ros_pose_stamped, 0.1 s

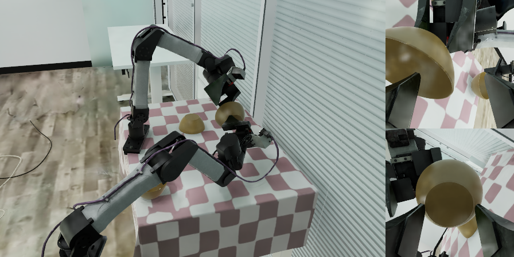R 399 239 142, 20 93 30, 44 19 -88, 68. L 350 282 189, 47 -84 -29, -46 -51 73, 86. Camera 336 -804 725, -8 86 -50, 100 9 0
right_pose: {position: {x: 0.3990, y: 0.2386, z: 0.1422}, orientation: {x: -0.589, y: -0.056, z: -0.241, w: 0.769}}
right_gripper: {position: 0.0675}
left_pose: {position: {x: 0.3503, y: 0.2820, z: 0.1889}, orientation: {x: 0.799, y: -0.077, z: 0.339, w: 0.491}}
left_gripper: {position: 0.0863}

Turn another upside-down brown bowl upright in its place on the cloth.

right_pose: {position: {x: 0.3989, y: 0.2387, z: 0.1393}, orientation: {x: -0.593, y: -0.057, z: -0.239, w: 0.767}}
right_gripper: {position: 0.0276}
left_pose: {position: {x: 0.3507, y: 0.2799, z: 0.1923}, orientation: {x: 0.795, y: -0.084, z: 0.341, w: 0.495}}
left_gripper: {position: 0.0870}
